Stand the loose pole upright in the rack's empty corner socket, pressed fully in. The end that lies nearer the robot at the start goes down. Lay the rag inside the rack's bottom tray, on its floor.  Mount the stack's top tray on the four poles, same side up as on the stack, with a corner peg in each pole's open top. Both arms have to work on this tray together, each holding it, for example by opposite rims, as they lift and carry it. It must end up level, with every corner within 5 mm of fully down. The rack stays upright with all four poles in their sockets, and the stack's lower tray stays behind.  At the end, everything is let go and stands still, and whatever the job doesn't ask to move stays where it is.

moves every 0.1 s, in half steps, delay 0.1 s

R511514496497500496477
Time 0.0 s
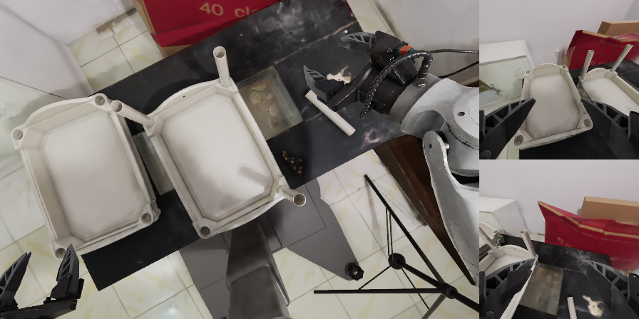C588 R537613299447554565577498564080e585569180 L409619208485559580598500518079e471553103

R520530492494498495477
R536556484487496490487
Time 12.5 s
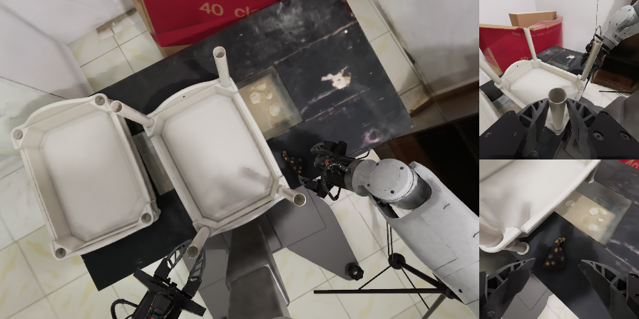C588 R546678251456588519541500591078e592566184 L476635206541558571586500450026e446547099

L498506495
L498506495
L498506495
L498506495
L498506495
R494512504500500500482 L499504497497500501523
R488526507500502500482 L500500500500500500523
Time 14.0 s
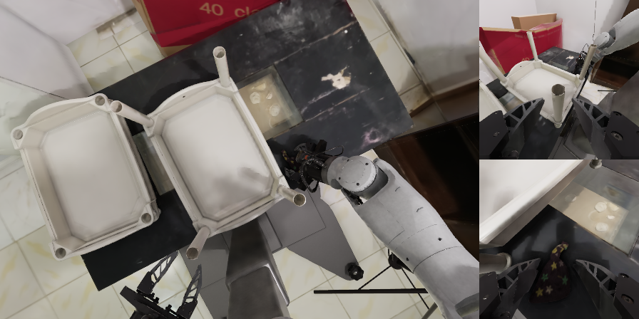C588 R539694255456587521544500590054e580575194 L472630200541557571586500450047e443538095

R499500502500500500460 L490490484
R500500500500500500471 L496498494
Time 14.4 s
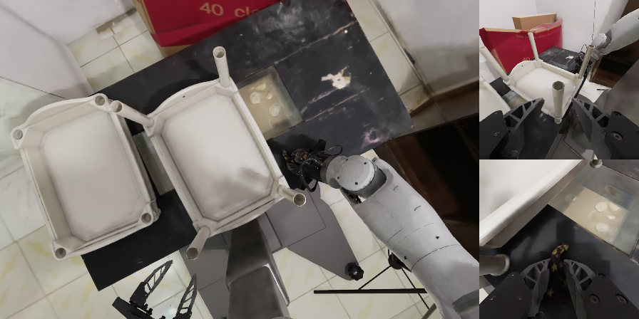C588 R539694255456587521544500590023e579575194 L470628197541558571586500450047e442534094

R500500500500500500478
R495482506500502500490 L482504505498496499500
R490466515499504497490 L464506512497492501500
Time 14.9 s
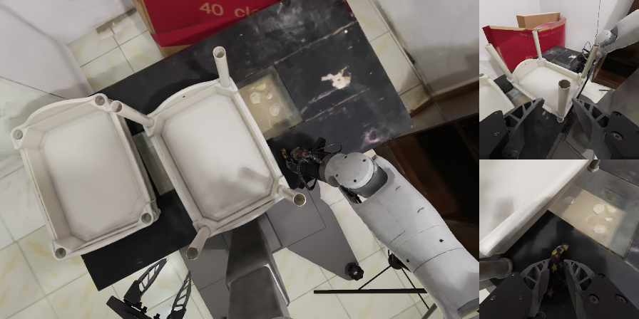C588 R537690257458588521546501589023e581574192 L466629198538559571589499453047e442535094

R458402547497512496490 L391520539489476504500
R442396552498514495490 L380520543489474504500
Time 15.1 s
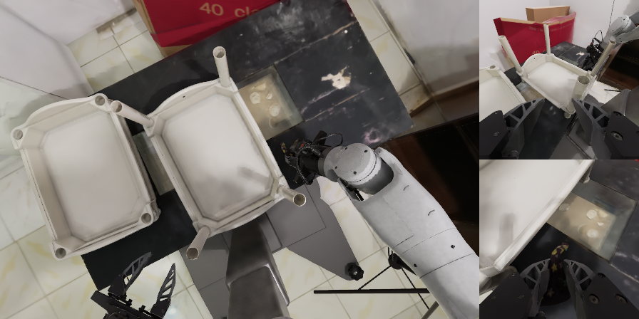C588 R535681260461590521550501587023e582574190 L456631201532563571592498461047e441537096

R411414548499516497490 L374522542488474506500
R387434542499516497490 L373520544488474506500
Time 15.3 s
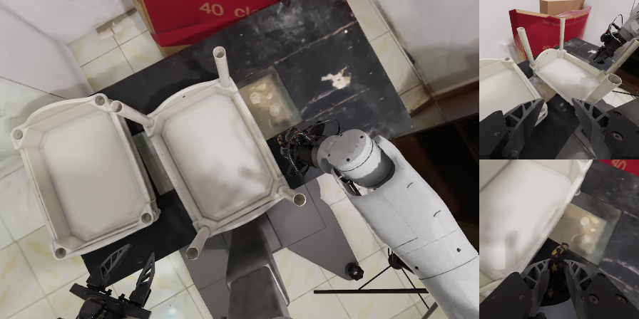C588 R529672265465591522555501583023e580574189 L444633205524566571595497470047e440541098

R369462529497514496490 L373520544488474506500
R361480527499512497490 L375518545489474504500
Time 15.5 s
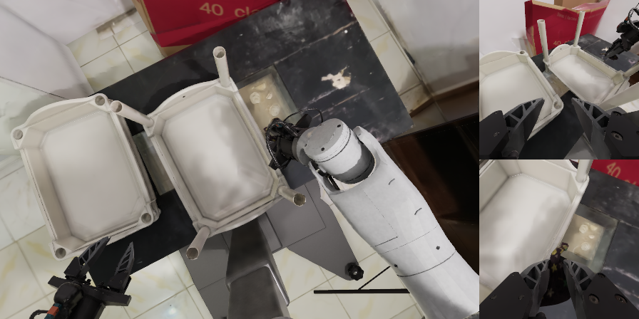C588 R518667268469592523561501580023e574577191 L431636209516570569598497480047e439545101

R360496520497514496490 L375518545489472504500
R362504516497514496490 L374518547488472506500
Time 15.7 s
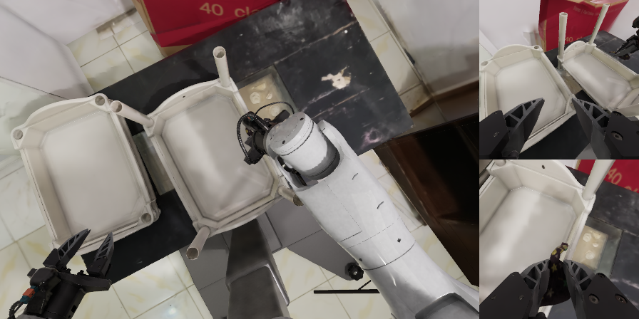C588 R505666271472593524565500576023e563580194 L419638213509573567599498489047e437550105

R396542508497508501490 L374520547488472506500
R435578502 L377524546488474503500
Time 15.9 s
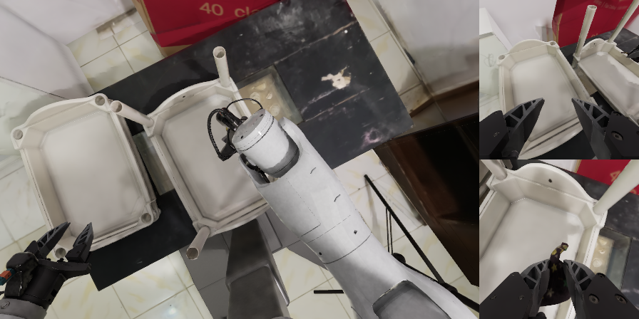C588 R492668272474593525568499574023e552581196 L406641217501577564600499500047e434555110

R477582498e443496526 L381534545488474503500
R486562496e458496524 L383538546489472504500
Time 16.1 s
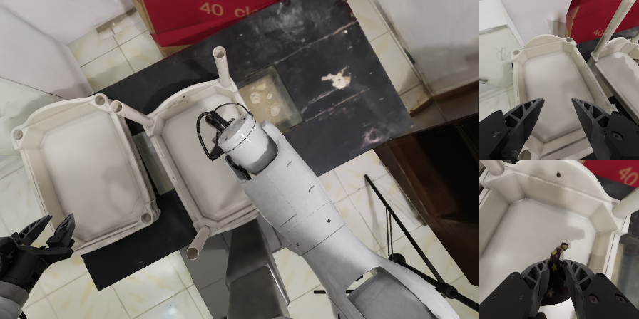C588 R487676272474593525568499573023e545581200 L393644221494580560600501509047e431560118

R495542497 L391548543488472503500
R500530500 L394556543488472503500
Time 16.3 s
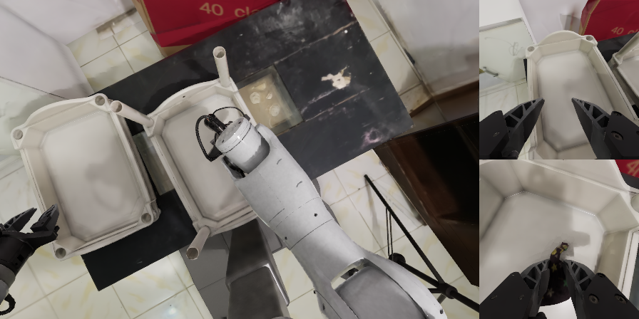C588 R486682272474593524568500573023e541580202 L381649225487582555598503520047e428565126

R499514502500502500529 L408554540490476502500
R499502502500502500529 L422550534490478502500
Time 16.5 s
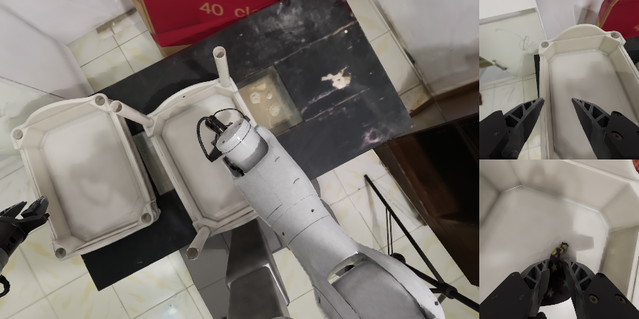C588 R486684272474594524568500573025e540580203 L371655229481584550596505529047e426568137

R504480497500502500522 L445538523493484501500
R511460492 L465526519496490500500
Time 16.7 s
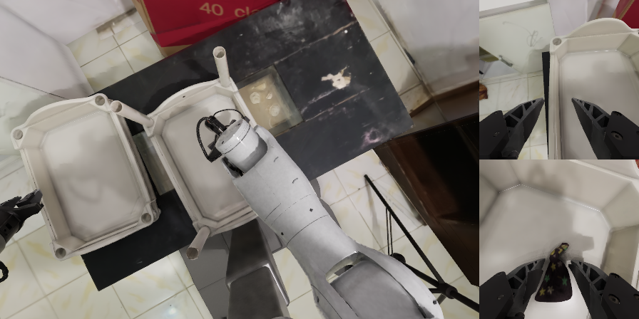C588 R486684272475594524569500573048e540580202 L363659232476586546593507536047e424570145

R513456491 L482512509
R516460490 L495502506
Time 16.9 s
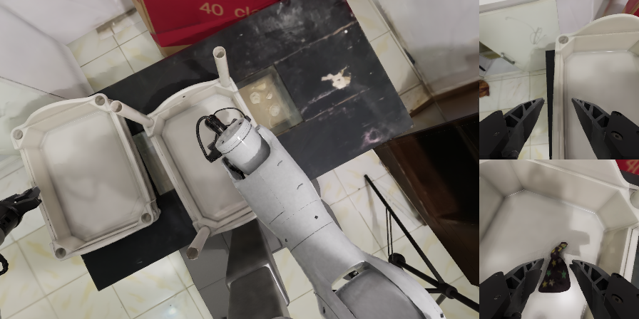C588 R487680271475594524569500572050e542580199 L360662233475586544592507538047e423570150

R510478494
R504494497
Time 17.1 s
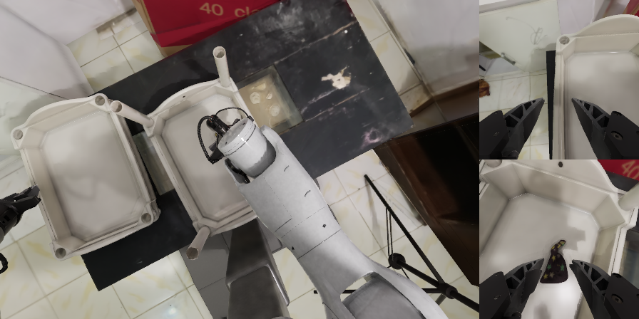C588 R488676270475594524569500572050e544581197 L360662233475586543592507539047e423570151

hold
hold
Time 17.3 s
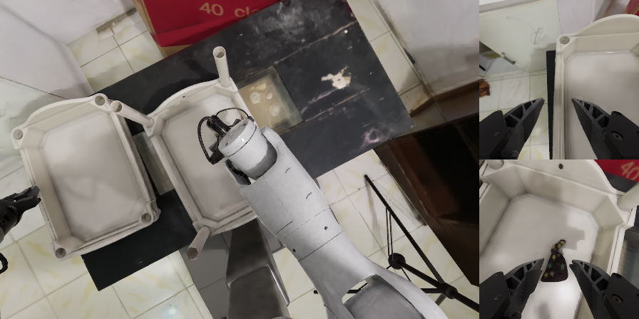C588 R488676270474594524569500572050e544581196 L360662233475586543592507539047e423570151

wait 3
R496498500e501500503
R483494503500498504500e500500504
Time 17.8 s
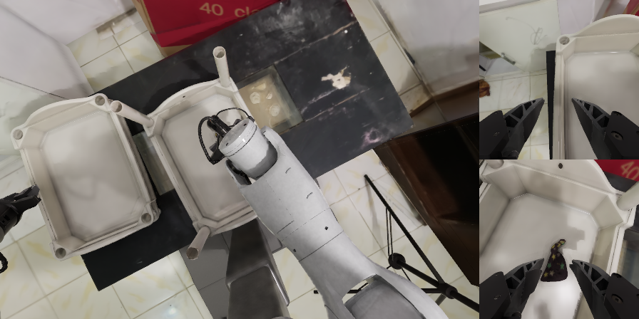C588 R488676270475594524569500572050e544581196 L360662233475586543592507539047e423570151

R463486507503498508500e497500507
R447480508505500513500e496500509
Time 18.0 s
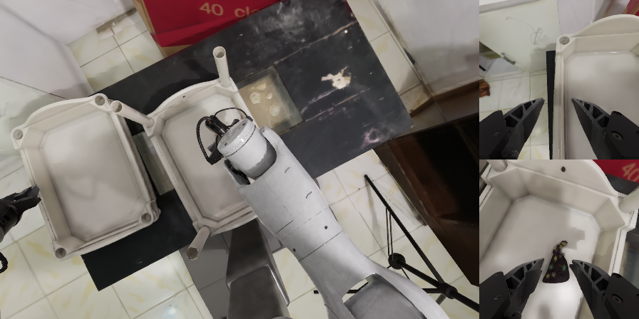C588 R486675270473593524569501573050e544581197 L360662233475586543592507539047e423570151

R432476508506498516500e494500513
R423472508505498518500e494500517
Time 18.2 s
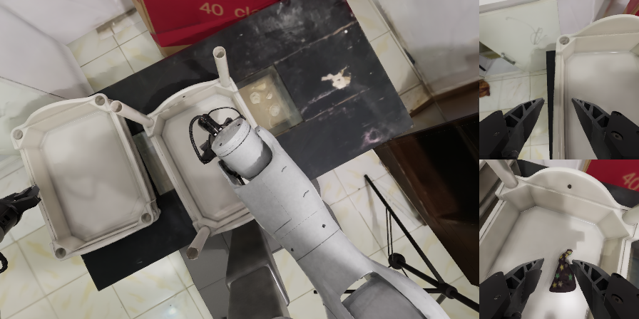C588 R480673271468591526568504573050e544581198 L360662233475586543592507539047e423570151

R412464507506498520500e492500521
R407460505506500520500e492500521
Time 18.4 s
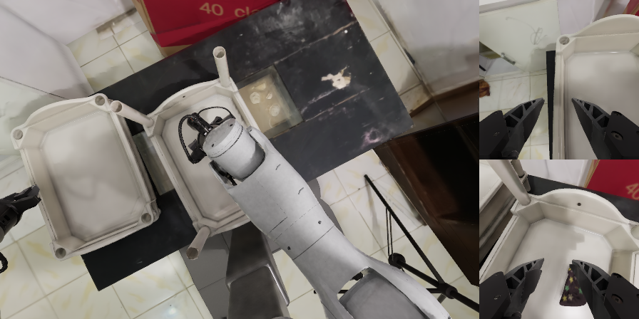C588 R472669271461588527568507573050e543581199 L360662233475586543592507539047e423570151

R403456498505500522500e489498523
R401454495502500523500e489498523
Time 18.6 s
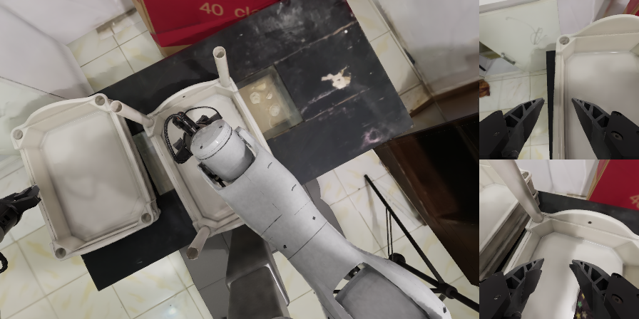C588 R462665271454584529567512573050e542581202 L360662233475586543592507539047e423570151

R405456490500502522500e490498526
R409456486499504521500e489496528
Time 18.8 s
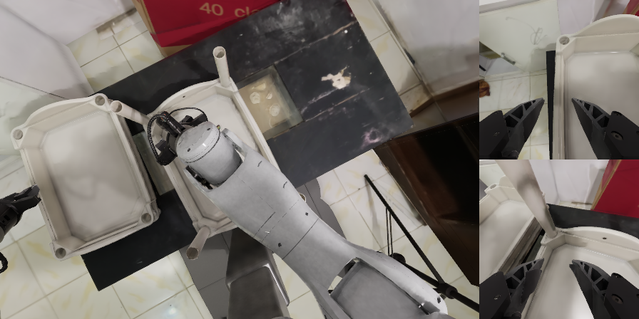C588 R452660270447580529567518572050e541580204 L360662233475586543592507539047e423570151

R418460481498506519500e489496528
R424464477496506518500e489496528
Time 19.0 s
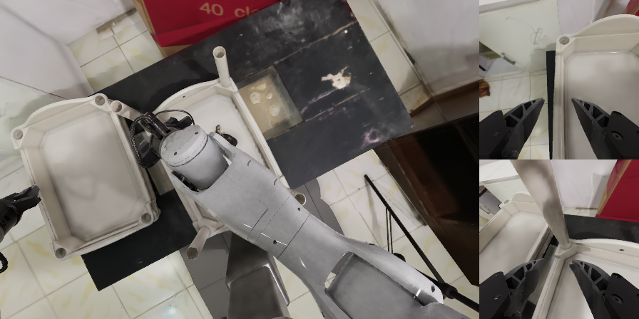C588 R442656268442576530567524570050e540580207 L360662233475586543592507539047e423570151

R433470473493506514500e489494528
R445478472490508511500e488494530
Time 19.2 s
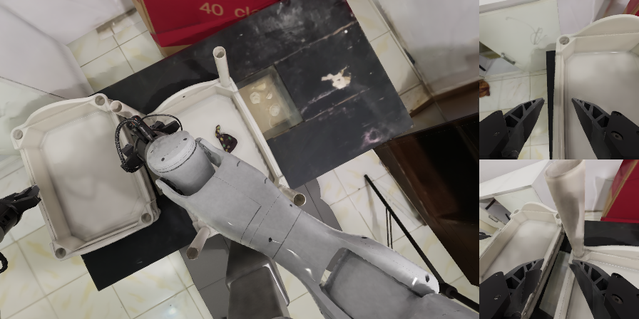C588 R435653265438572530567530567050e539580209 L360662233475586543592507539047e423570151

R453486469488508507500e490494531
R465496466488508503500e491492529
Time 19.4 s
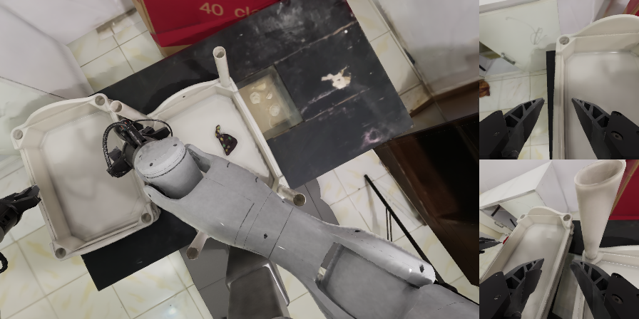C588 R429651262436571528568536563050e538579212 L360662233475586543592507539047e423570151

R476502467487510500500e492492527
R487510467486510496500e492492527
